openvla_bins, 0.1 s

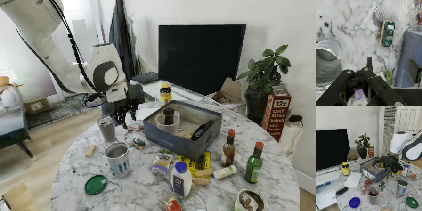R -128 76 765, 17 80 57, 56 -56 61, 56. Camera 590, -7 -88 -47

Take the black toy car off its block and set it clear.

130 139 138 128 128 129 161
